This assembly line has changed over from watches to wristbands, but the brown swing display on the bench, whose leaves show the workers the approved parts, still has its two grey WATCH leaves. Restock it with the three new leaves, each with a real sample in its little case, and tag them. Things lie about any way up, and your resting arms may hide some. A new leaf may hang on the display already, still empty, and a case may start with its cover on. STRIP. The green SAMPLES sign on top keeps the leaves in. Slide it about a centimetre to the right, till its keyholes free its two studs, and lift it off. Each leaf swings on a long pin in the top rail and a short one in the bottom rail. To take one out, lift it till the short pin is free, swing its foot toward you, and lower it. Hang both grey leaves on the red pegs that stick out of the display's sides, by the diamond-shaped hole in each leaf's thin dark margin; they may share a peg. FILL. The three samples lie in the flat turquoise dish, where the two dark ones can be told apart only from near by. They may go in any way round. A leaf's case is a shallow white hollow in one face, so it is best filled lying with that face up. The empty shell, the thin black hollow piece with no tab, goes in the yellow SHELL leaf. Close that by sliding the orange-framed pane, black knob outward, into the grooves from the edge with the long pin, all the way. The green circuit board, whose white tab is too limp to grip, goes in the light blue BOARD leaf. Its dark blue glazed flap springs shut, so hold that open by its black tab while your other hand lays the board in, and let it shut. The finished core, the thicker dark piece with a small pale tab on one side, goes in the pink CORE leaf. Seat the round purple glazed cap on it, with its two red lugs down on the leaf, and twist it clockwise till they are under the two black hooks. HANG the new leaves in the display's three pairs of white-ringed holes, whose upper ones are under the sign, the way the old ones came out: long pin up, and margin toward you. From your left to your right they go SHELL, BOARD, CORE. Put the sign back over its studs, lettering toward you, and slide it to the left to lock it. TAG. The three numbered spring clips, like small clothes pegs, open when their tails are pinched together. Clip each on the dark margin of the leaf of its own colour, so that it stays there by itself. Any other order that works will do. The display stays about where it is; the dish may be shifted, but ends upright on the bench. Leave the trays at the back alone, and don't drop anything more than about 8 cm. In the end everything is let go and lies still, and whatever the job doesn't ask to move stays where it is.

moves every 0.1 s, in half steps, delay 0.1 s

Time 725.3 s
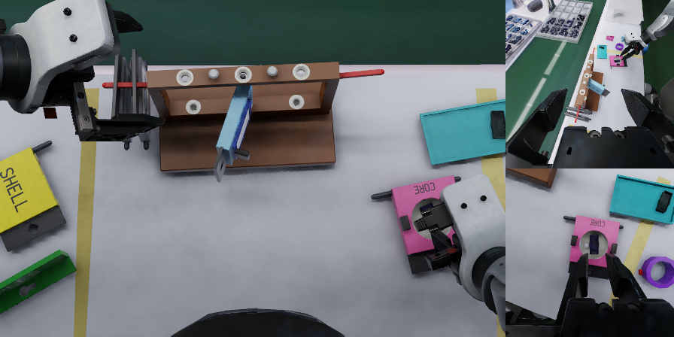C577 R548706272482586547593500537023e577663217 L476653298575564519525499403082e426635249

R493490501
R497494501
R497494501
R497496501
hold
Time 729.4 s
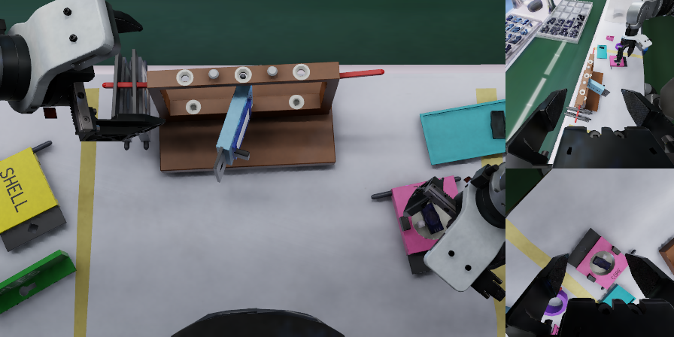C577 R546707269472594481419487557081e577658238 L476653298575564519525499403082e426635249

R509506495500456489500
R505508493499456491500
R505506498501454492500
R506504500502454490500
R506502502502454490500e487486531
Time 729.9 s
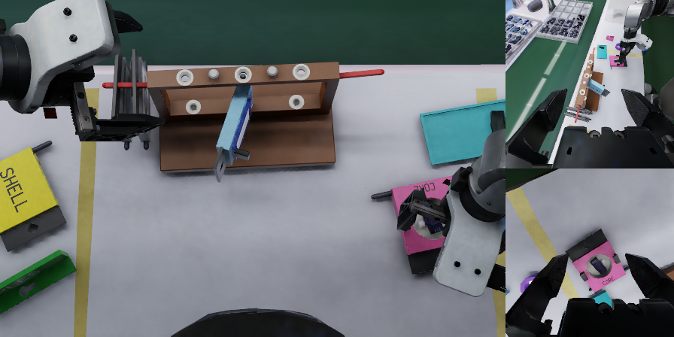C577 R546707268484595475404491526081e574657245 L476653298575564519525499403082e426635249

R506502502502454490500e487482531
R508504497500454489500
R507508494499456491500
R504504500501454492500
R505502504501454492500
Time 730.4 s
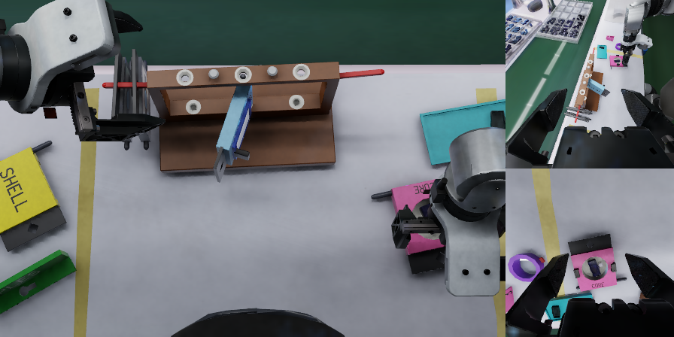C577 R546708268498596473400496492081e571656250 L476653298575564519525499403082e426635249

R505500504500470494500
R504502502502486496500
R504500502
R502500505
R501498507
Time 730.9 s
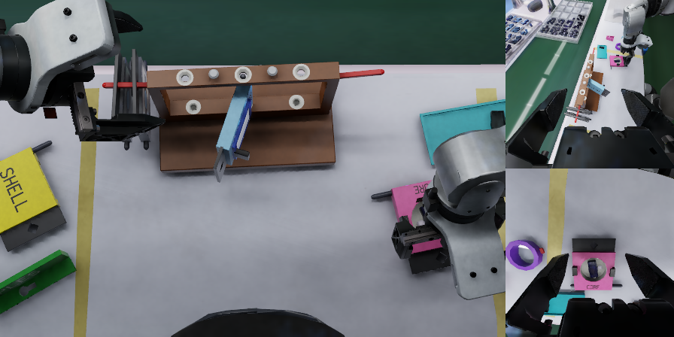C577 R547708268504596473402499479081e570655252 L476653298575564519525499403082e426635249

R501498507
R500498506
R498498504
hold
hold
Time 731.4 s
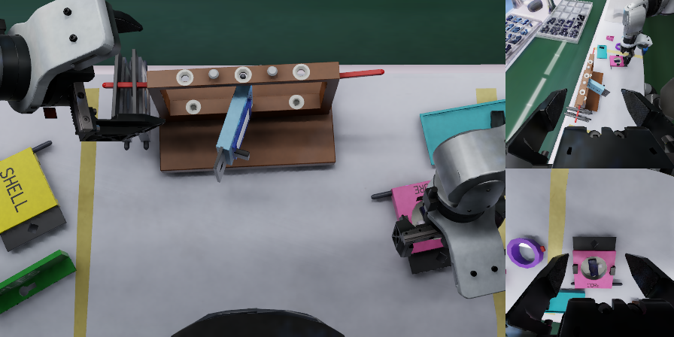C577 R547708268505597474402499478081e570655252 L476653298575564519525499403082e426635249

hold
R502504501501502498500
R502506501503502497500
R501512498
R500516496
R500516496e498490504
R499510497e500482506
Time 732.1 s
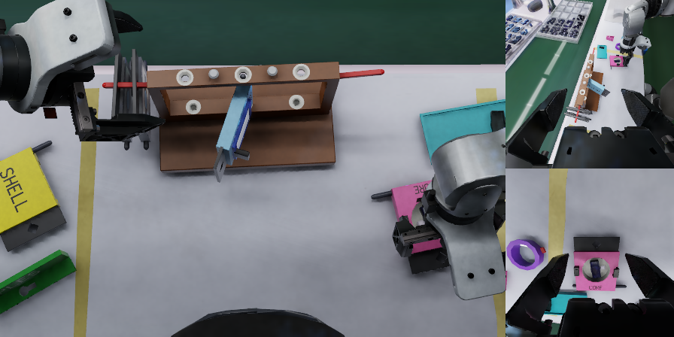C577 R547710269505597476402500480081e570656252 L476653298575564519525499403082e426635249

R505510493
R503516488
R501514492
R500514494
R500510496e498492504
